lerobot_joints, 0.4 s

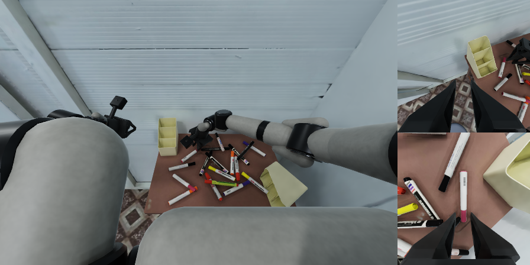R joints -42 5 -59 -60 -35 -4 -63, 534 72 56, -2 25 -97, 73 67 16, 30. L joints -22 91 -35 -116 72 18 -6, 514 342 207, 66 -26 -71, -37 -93 0, 29. Torso joints 679. Base. Camera 63 58 641, 70 0 -72, 0 -100 0
{"right_j1.pos": -42.4, "right_j2.pos": 4.9, "right_j3.pos": -58.5, "right_j4.pos": -60.1, "right_j5.pos": -34.5, "right_j6.pos": -4.1, "right_j7.pos": -63.1, "right_grip.pos": 33, "left_j1.pos": -22.4, "left_j2.pos": 90.5, "left_j3.pos": -34.9, "left_j4.pos": -116.0, "left_j5.pos": 72.2, "left_j6.pos": 17.6, "left_j7.pos": -6.4, "left_grip.pos": 32, "t1.pos": 678.9, "forward.pos": 0.0, "left.pos": 0.0, "turn_left.pos": 0.0}

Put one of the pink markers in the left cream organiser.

{"right_j1.pos": -39.3, "right_j2.pos": -1.4, "right_j3.pos": -54.9, "right_j4.pos": -49.6, "right_j5.pos": -41.2, "right_j6.pos": -8.3, "right_j7.pos": -61.2, "right_grip.pos": 34, "left_j1.pos": -22.4, "left_j2.pos": 90.6, "left_j3.pos": -34.9, "left_j4.pos": -116.0, "left_j5.pos": 72.3, "left_j6.pos": 17.6, "left_j7.pos": -6.3, "left_grip.pos": 34, "t1.pos": 678.9, "forward.pos": 0.0, "left.pos": 0.0, "turn_left.pos": 0.0}
